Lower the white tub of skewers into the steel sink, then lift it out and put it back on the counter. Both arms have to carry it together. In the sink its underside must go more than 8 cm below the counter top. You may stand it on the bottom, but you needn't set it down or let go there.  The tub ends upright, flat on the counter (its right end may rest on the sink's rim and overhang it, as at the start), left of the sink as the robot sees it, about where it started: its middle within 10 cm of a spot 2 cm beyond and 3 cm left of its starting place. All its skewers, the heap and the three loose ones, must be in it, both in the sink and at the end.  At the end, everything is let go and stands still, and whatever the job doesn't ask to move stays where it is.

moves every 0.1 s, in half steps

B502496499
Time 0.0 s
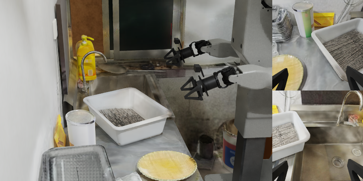C521 R542648762407535494493496600089e701636769 L553648639407537495494499600089e711636654 E500560

B504491500
B505486500
B507483500
B508482500
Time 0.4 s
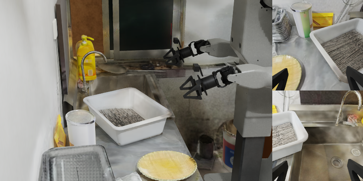C521 R541648765407535494493496600089e700636772 L552648642407537495494499600089e710636657 E500560

B508482500
B508482500
B508482500
B508482500
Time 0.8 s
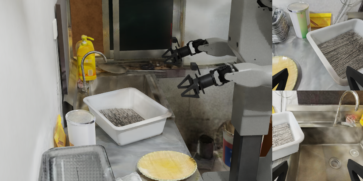C521 R539648769407535494493496600089e698636776 L550648647407537495494499600089e708636661 E500560

B509482500
B509482500
B509482500
B508481500
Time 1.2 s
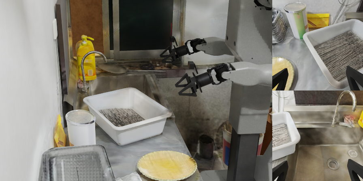C521 R536648774407535494493496600089e696636780 L548648651407537495494499600089e706636666 E500560

B508481500
B508481500
B508482500
B508482500
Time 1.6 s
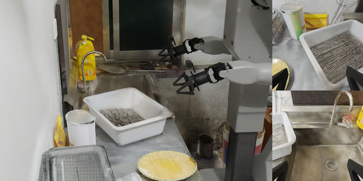C521 R534648778407535494493496600089e694636785 L546648655407537495494499600089e704636670 E500560

B508482500
B508482500
B508482500
B508482500
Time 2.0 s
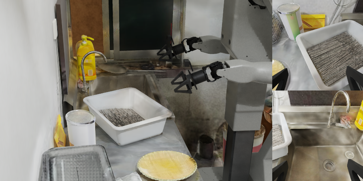C521 R532648782407535494493496600089e692636789 L543648660407537495494499600089e702636675 E500560

B509482500
B509482500
B509481500
B508481500
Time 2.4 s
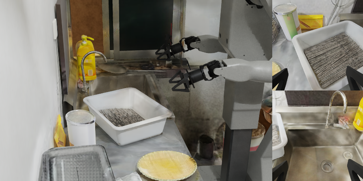C521 R530648787407535494493496600089e689636794 L541648664407537495494499600089e700636679 E500560

B508481500
B508482500
B508482500
B508482500
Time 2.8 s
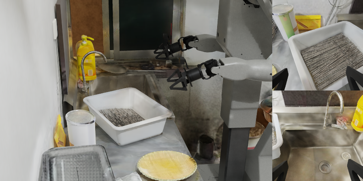C521 R528648791407535494493496600089e687636798 L539648669407537495494499600089e698636683 E500560

B508482500
B508482500
B508482500
B508482500
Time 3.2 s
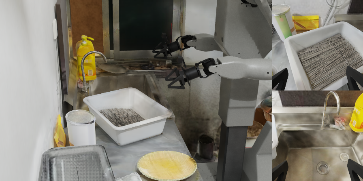C521 R526648796407535494493496600089e685636802 L537648673407537495494499600089e695636688 E500560

B509482500
B509481500
B509481500
B508481500
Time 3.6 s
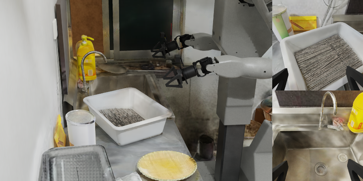C521 R524648800407535494493496600089e683636807 L535648677407537495494499600089e693636692 E500560

B508482500
B508482500
B508482500
B508482500
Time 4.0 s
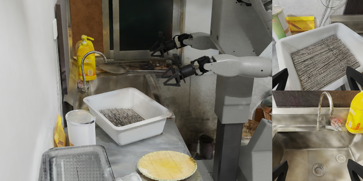C521 R522648804407535494493496600089e681636811 L533648682407537495494499600089e691636697 E500560

B508482500
B508482500
B507486500
B505491500
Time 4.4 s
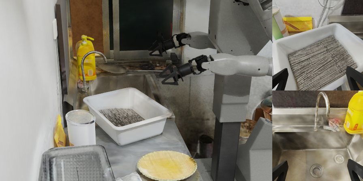C521 R520648808407535494493496600089e679636815 L531648686407537495494499600089e689636700 E500560

B503495500
hold
hold
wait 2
R487502485500498496500 L495500492502498496500
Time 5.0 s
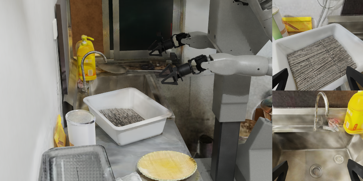C521 R519648809407536494493496600089e678637816 L531648686408538495494499600089e688636701 E500560

R476502470501494492500 L491502483504496494500
R460496450499492490495 L484500475505494492500
R450494448501492490495 L478496472505492490500
R454494454501492492500 L480498476507492493500
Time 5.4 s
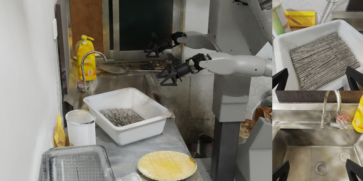C521 R513649799411543489487498599084e669640815 L528648682410544493490496599089e684638701 E500560

R454496454501492490500 L480498474507492493493
R452500450501490488500 L480504472507492491493e462514493
R449500444501490488500 L477502468507490489500e459516487
R459492460500494494500 L482498478504494494500
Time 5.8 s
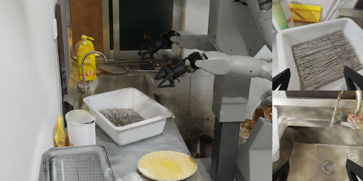C521 R504649789415551484481499598084e655644813 L525649677414550490484492598082e677641702 E500560

R461496463500494494495 L482498476502496494500
R458506454501492488495 L482504472505494490500
R453510440499490486500 L481510466507492489500
R459492456499492494500 L480498476504494494500e469508485
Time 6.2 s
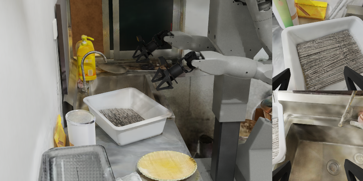C521 R497651780421557480475500597080e643646811 L522650670418556488479490597082e670643700 E500560

R461496459499494492500e438504497 L481502482504494494495e471508482
R460510452501492488500 L482508476507494491495
R451514442501490486500 L481514468507492489500
R459498462500494494500 L482500476504492494500
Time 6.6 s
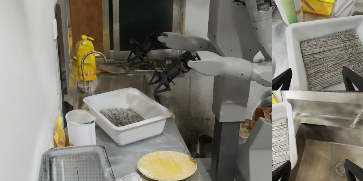C521 R491653770426563475471504596080e632647811 L519653666422562487475488596077e664644699 E500560

R458500472503492492495e396482614 L481504482504494494500e471506482
R450508478505492490495e385474599 L482514480507494491500e476502446
R443518461505490486500e378468572 L480520470505494488500
R450502470503494492500e404474540 L482504470501496494500
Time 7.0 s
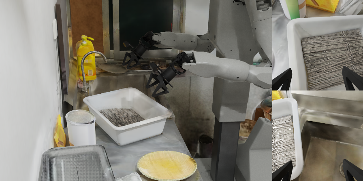C521 R484656761434569471465506594075e612642828 L516656662427567486468485594077e659645691 E500560

R449500464503494492500e410474519 L484506473503496492500e482494430
R447510457503492490500 L484516473505494490500e480492426
R446516451501490490500 L479518466503494488500
R459504468501494494500 L483508466501494494500
